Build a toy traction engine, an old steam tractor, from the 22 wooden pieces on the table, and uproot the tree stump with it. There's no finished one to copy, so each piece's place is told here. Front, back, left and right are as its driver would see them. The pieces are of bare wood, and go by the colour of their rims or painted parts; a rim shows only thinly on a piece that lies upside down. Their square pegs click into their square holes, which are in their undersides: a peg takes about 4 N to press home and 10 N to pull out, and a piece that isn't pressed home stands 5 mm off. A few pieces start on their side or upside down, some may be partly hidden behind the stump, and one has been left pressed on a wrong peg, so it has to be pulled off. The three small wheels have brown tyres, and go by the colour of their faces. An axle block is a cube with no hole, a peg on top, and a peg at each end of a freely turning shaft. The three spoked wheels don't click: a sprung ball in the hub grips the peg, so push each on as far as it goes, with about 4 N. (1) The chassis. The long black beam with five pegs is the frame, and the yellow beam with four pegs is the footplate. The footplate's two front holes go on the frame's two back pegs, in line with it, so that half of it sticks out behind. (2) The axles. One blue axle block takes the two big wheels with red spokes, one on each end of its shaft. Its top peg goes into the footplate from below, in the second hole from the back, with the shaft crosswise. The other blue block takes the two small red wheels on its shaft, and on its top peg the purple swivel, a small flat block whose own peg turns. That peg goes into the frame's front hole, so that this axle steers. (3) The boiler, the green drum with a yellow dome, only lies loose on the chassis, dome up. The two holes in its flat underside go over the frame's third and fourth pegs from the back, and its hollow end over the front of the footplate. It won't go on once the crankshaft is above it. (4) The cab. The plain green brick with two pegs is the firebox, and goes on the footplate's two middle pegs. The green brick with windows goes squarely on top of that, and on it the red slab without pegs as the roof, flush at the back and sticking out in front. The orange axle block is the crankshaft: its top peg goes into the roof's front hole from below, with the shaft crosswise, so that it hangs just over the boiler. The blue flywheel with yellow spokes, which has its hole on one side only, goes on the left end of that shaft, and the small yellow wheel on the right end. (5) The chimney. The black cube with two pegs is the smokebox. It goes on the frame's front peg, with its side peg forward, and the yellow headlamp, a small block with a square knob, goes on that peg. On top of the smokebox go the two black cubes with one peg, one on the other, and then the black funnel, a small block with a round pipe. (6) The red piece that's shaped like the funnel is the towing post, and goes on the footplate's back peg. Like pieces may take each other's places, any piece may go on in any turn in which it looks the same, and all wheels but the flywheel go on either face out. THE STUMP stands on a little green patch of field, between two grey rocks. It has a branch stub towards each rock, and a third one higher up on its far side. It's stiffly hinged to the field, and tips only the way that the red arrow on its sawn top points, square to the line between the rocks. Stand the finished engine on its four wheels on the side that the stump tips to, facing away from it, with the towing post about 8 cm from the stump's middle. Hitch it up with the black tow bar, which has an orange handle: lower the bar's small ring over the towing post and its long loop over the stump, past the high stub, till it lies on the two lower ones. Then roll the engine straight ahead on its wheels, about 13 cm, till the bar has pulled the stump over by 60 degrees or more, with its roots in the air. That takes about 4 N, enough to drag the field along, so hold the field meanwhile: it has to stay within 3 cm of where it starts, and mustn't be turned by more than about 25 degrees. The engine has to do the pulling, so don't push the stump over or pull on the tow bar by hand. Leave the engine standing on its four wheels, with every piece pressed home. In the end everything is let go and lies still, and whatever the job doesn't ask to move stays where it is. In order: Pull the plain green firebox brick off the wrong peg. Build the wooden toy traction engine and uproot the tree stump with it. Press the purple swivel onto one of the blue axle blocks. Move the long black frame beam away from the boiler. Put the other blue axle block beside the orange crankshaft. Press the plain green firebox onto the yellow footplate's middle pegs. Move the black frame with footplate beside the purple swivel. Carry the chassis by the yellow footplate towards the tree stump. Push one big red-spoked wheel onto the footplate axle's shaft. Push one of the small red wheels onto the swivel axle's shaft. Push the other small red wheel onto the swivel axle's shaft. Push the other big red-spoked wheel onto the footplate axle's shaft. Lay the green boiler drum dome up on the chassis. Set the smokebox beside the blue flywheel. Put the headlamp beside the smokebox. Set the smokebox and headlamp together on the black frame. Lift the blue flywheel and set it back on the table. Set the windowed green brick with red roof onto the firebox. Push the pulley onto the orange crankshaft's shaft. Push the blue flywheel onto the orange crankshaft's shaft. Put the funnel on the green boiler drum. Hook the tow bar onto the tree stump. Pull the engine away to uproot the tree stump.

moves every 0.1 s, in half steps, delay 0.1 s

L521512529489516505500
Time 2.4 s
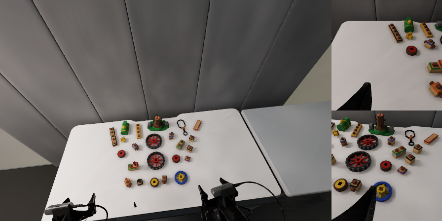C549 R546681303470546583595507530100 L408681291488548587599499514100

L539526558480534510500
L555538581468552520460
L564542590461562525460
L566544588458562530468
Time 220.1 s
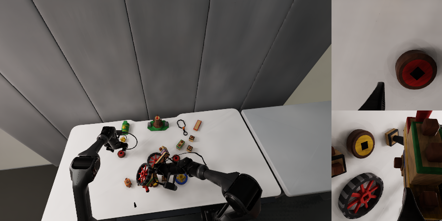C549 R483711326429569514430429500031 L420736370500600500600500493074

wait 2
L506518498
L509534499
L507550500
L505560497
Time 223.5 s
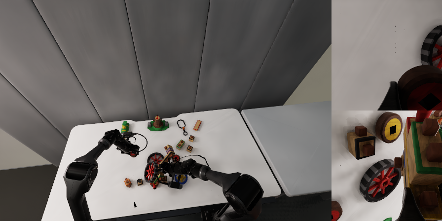C549 R491716331437574522423436496031 L451722359537593504592465482051

L638384453515520435490
L638382453516520437490
L635382455516516447490
L632382455515512455490
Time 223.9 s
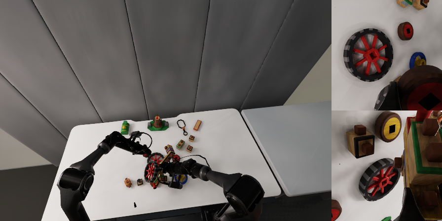C549 R491715330437574523424436495031 L474705351566575504572438471051

L598424472509506471490
L563468492508502484490
L527490507507498493490
L511494512507498495490
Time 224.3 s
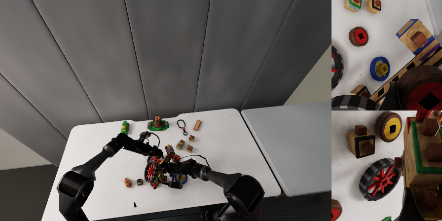C549 R491715330437574523423436495031 L489695345577564503561429465051

L504496509
L503496508
L503496508
L503496508
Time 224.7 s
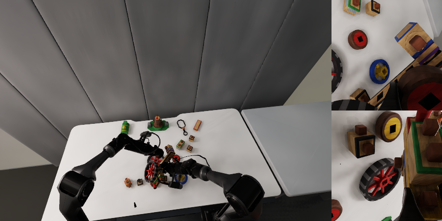C549 R491715331437574523423436495031 L490695346577564503560429465051

L502496506
L502496506
L501496504
L500496503
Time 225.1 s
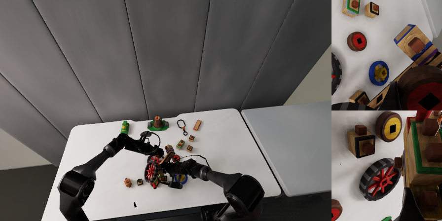C549 R491715331437574523423436495031 L490695346578563504560428464051

L500496503
L500498503
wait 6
L504496512500502503490
L509494523499504506490
L513494532497504507490
L515496528494504509490
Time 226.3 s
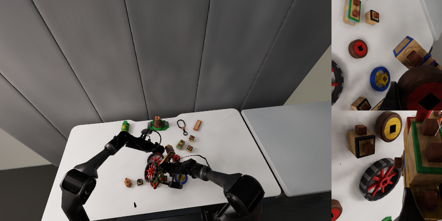C549 R491715331437574523423436495031 L491694351577563506560430462051

L514500520493504507490
L514502512495504506490
L511506502495504503490
L511508495
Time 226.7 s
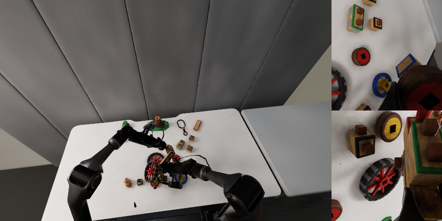C549 R491715331437574523423436495031 L493693356576565505562431463051

L510508490
L509508489
L507506490
L507506490
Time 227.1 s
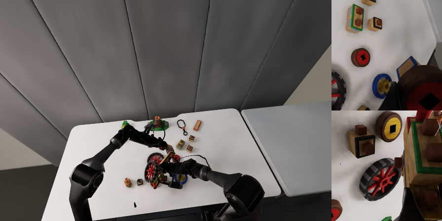C549 R491715331437574523423436495031 L494694356576565504562431463051

L506504491
L504502492
L503502493
L503502493
L503502493
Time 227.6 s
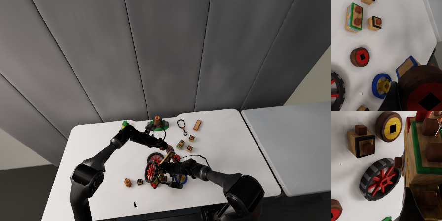C549 R491715331437574523423436495031 L495694356576565503562431463051

L501502494
L500502497
hold
hold
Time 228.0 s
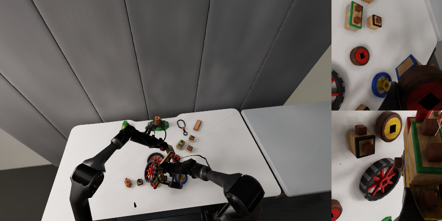C549 R491715331437574523423436495031 L495695356575566503562431463051

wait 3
L493496497
L487492495
L485492496
L484492499
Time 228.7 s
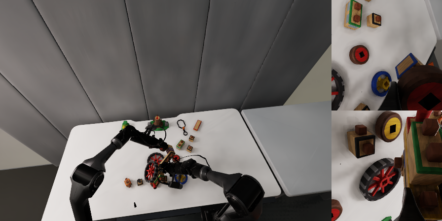C549 R491715331437574523423436495031 L495695355575566502562431463051

L490494500
L496496498
L499498498
L502498499
L502500499
L504500499
L504502499
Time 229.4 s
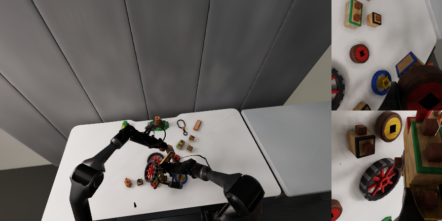C549 R491715331437574523423436495031 L495694355575566501562430463051

L504502499
hold
hold
hold
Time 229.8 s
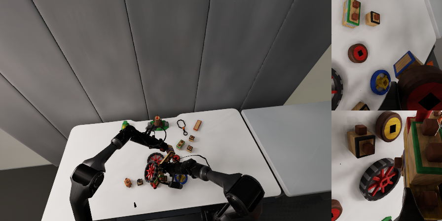C549 R491715331437574523423436495031 L495694354575566501561430463051

L500502503
hold
hold
hold
hold
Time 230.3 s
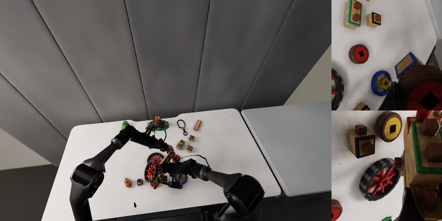C549 R491715331437574523423436495031 L495695355575566502562431463051

hold
hold
L500500500
hold
L503500500
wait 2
L501502502
hold
L503502500
hold
L503504500
L504504499
L504506499
L504506499
L503506500
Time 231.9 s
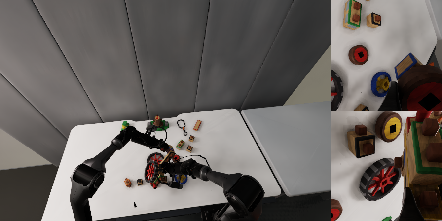C549 R491715331437574523423436496031 L496695355575566502562431463051

L503506500
L502506499
L502506499
L502504499
L502504499
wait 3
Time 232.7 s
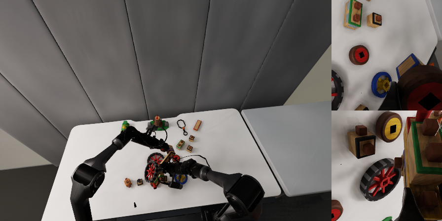C549 R491715330437574523423436496031 L496696355575566502562431463051

hold
R495494496501496502490 L506504498
R488490494502494503490 L510510497
R485486493504492502490 L514516495499502498490
R483484493505490504490 L517518493
R484484494505490504490 L513516493
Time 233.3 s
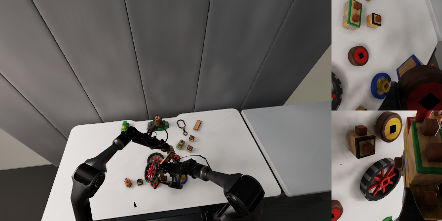C549 R491715330437574523424436497031 L497697355575566503562430463051

R484484494505490504490 L511514492
R484484494505490504490 L509512491
R484484494505490504490 L509510491
R484484494505490504490 L509510491
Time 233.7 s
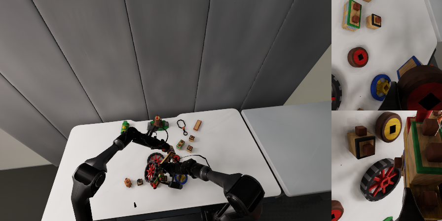C549 R491715330437574523424436497031 L498697355576565503561430463051

R484484494505490504490 L509510491
R484484494505490504490 L509510491
R487486495505490504490 L507508493
R487486495505492504490 L507508493
R487486495504492502490 L505506494
R488488497504492502490 L505506494
R488488497504492502490 L505506494
R489488495504492502490 L505506494
R488488497504494502490 L505506494
R488488497504494502490 L505506494
R488488497504494502490 L505506494
R489488495504494502490 L505506494
R489488495504492502490 L505506494
R489488498504494502490 L505506494
R488488497504494502490 L505506494
R489488495504494502490 L505506494
R490490497502494503490 L505506494
R490490497501496502490 L506504491497504500490
R484484494503492505490 L509510489494506499490
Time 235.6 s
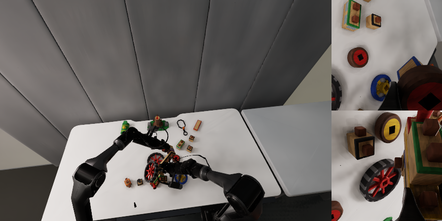C549 R491715330436574522424435497031 L498697355576565503561430463051

R478476493506488505490 L514516485494506499490
R480478492506488505490 L513514488494506499490
R481478494508488504490 L513512488496504501490
R482478496508488504490 L512512489496504501490
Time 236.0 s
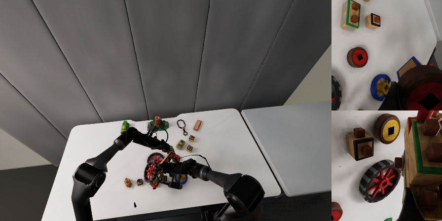C549 R491715330436574522424435497031 L498698355576565502561430463051

R482480496508490504490 L512512489496504501490
R482478496508490504490 L512512489496504501490
R482478496508488504490 L512512489496504501490
R482480496508488504490 L512512489496504501490
R482478496508490504490 L512512489496504501490
R482478496508490504490 L512512489496504501490
R482480496508488504490 L512512489496504501490
R482480496508490504490 L512512489496504501490
R482478496508490504490 L512512489496504501490
R482480496508488504490 L512512489496504501490
R494494499503496500490 L502504496497502500490
R508508504496504498490 L495494503499500498490
R507506503 L495496503499500498517
R505504504 L497498502499500498517
R505504504 L497498502499500498513
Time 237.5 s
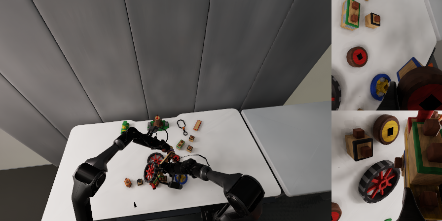C549 R490714330435573521425435494031 L499698355576565501560430463059

R517518507492514499490 L490490507
R524524513492520496490 L487488509
R526524513489522495490 L487488509
R525524511489520495490 L487488509
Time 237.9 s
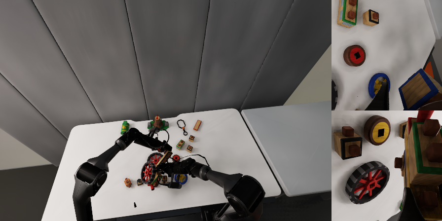C549 R488712329433572519426434488031 L500699354577564500560429464067

R522522507490516497490 L489490508
R516518506495510496490 L491490509
R508512501496506498490 L493490507
R504506499 L495490506
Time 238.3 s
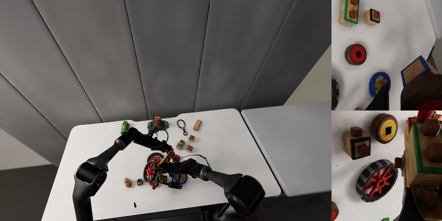C549 R490714330435573522424435495031 L498699354577564500560428464067

R502504499 L498490504
L501492502
L501494502
hold
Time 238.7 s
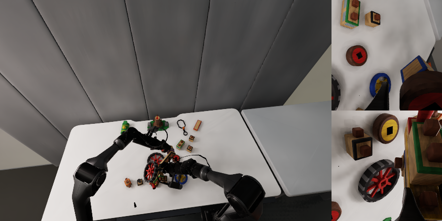C549 R491714330436573522424435497031 L498698355577564501560429464067

hold
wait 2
L494494499505496489500
L486490498509492479500
L487494499509492481500
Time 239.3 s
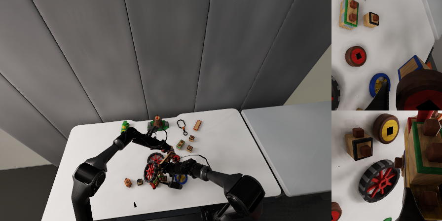C549 R491715330436574522424435497031 L497697354578562502558428462067

L492498506505492489500
L497502507500496497500
L498506504
L497506502
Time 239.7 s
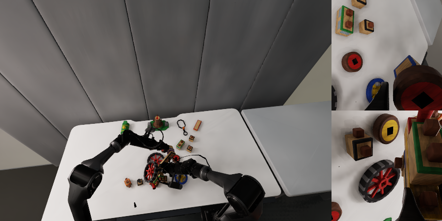C549 R491715330436574522424435497031 L496696355582557506555426461067

L497506502
L498506501
L500506500
L500506500
L500504500
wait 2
L500502500500498500460
L500502500500498500460
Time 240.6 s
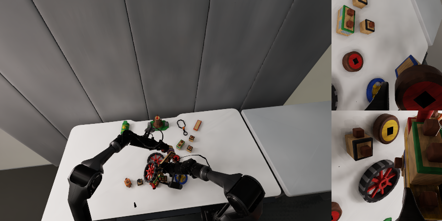C549 R491715330436574522424435497031 L496696355582557506555426462059

L500500500500500500460
L502498499500500500460
L502498499500500500460
L501498502500500500460
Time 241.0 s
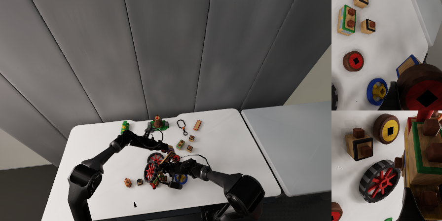C549 R491715330436574522424435498031 L496697355582557506555425462051

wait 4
R492492496501494502490 L507506495
R483484490505490504490 L511512492497502502490
R477478489506488505490 L517516490498504504490
R475472489507486507490 L521520485495504503490
R475474489507486507490 L520520486495504503490
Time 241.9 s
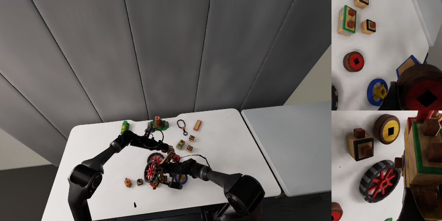C549 R491715330436574522424435497031 L496697355581558507556426462051

R475474489506486505490 L517518486495506503490
R475474489506486505490 L517516486497506502490
R476474490507486507490 L515516487497506502490
R476474490507486507490 L515514487496506501490
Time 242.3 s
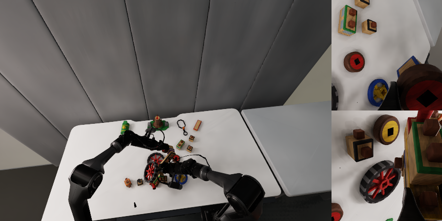C549 R491715330436574521424435498031 L497697355581558507556427462051

R476474490507484507490 L515514487496504501490
R476476490507486507490 L512514486496504501490
R477476489506486505490 L512514486496504501490
R479478491508486504490 L514514485496504501490
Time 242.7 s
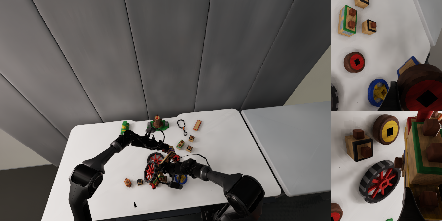C549 R491715330436574521424435498031 L497697355581558507556427462051

R479478491508486504490 L514514485496504501490
R479478491508486504490 L512516486496504501490
R479478491508486504490 L514514485496504501490
R479478491508488504490 L514514485496504501490
R479478491506488505490 L515514487496504501490
R480478492506488505490 L515514487
R480478492508488504490 L515514487
R480478492508488504490 L515514487
R480478492506488505490 L515514487
R480478492508488504490 L515514487
R480478492508488504490 L515514487
R493492497501496502490 L507508493
R508504504497504500490 L499500498500502503490
R505504504 L500502497497502502517
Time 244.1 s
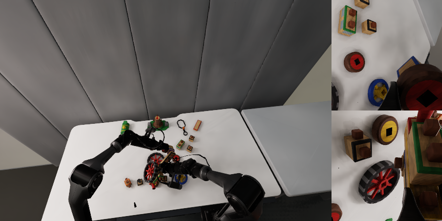C549 R490715330436574521424434498031 L497697355581559507556427462051

R505504504 L502504496497502502517
R505504504 L503504498498502501513
R513510508494512499490
R518514512493516497490
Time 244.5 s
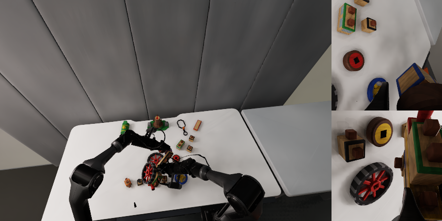C549 R488713329433572519426434492031 L497697355580559505557427462067

R521514512493516497490
R518512512493516497490
R517512510495514496490
R515510507496510498490
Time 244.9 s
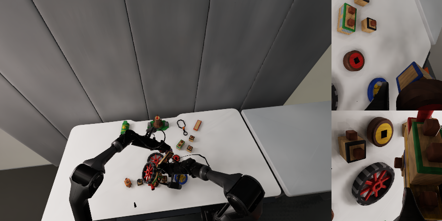C549 R489714329434573520425434495031 L497697355580559505557427462067

R510508503
R504504499
hold
hold
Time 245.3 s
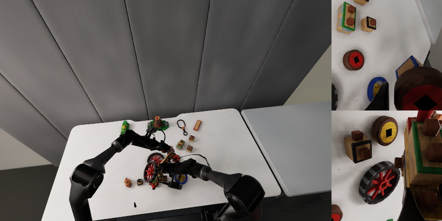C549 R491715330436574521425434499031 L497697354580559505557427462067

hold
hold
hold
L493496500500498497500
L486492500498498494500
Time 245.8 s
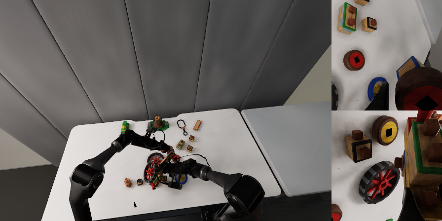C549 R491715330436574521425434499031 L497697355580559505557427462067

L487494499
L492494496
L500494493
L501494492
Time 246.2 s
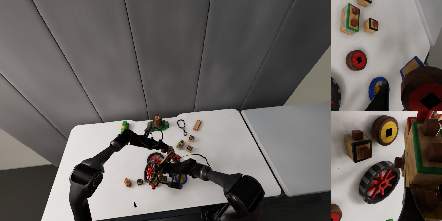C549 R491715330436574521425434499031 L495697356581558505556426464067

L501494492
L503494493
L501494494
L500492497
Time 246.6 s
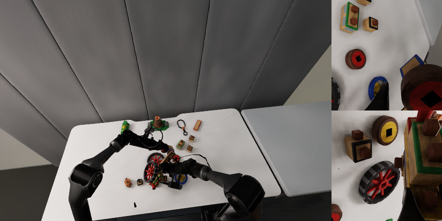C549 R491715330436574521425434499031 L495698355581558505556425464067

L500494497
hold
hold
hold
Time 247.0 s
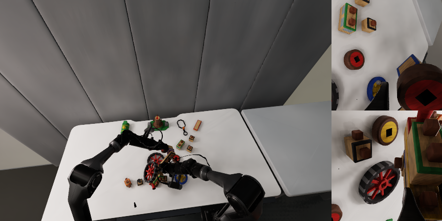C549 R491715330436574521425434499031 L495697355582558505555425463067

hold
L500500500500500500460
L500500500500500500460
L500500500500500500460
L500502500500500500460
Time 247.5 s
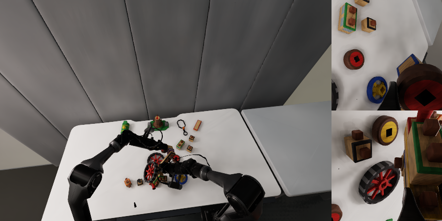C549 R491715330436574521425434499031 L495697355582558505555425463052

L500502500500500500460
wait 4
R489490495504494502490 L509508496499500506490
R479480488505486504490 L516514491500500510490
R474474487507482507490 L522518487500500514490
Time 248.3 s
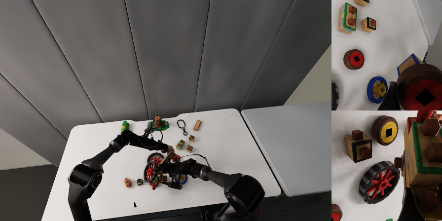C549 R491715330436574521425434499031 L495697354581558505556425463052

R466466483510478507490 L530520484500502517490
R466466483510478507490 L527516483498504511490
R467468484512478506490 L523514484497504507490
R468468486512478506490 L520514483498506504490
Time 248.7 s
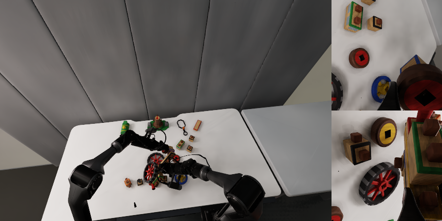C549 R490715329435573521425434501031 L496698354577563507561430464052

R468468486512478506490 L521514485497506502490
R469468488512476506490 L521512485497506502490
R469468488512478506490 L521512485497504502490
R471468486512478506490 L520512486
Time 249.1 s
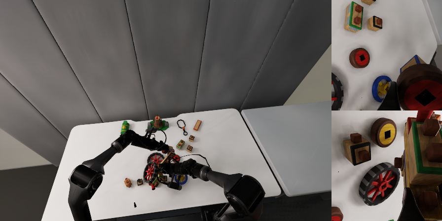C549 R490715329435573520425434501031 L496698354577564507561430463052

R469468488512478506490 L520514486
R469470488512478506490 L520514486
R469468488512478506490 L520512486
R469468488512478506490 L520512486
R469468488512478506490 L520514486
R469468488512478506490 L520512486
R469468488512478506490 L520512486
R500500500500500500490 L500500500500500500490
hold
R497496500
R497496500
R498498501 L502502499498500497490
R501500502500500500490 L500504503498500494490
L500504503498500494516
L498504501499500496516
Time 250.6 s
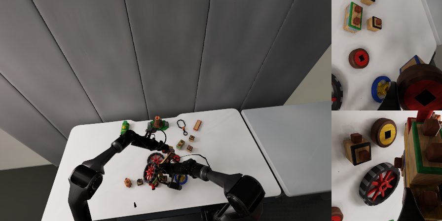C549 R490715329435573520425434501031 L496698354578563507560430463053

L500504500499500498513
L497506502
R504504502 L495506506
R504504502 L493506507
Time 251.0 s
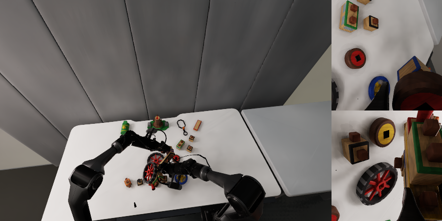C549 R490714329435573520425434498031 L498698354579562506559428463067

R502504503 L493504507
R501504502 L492502506
L493500505
L497500502
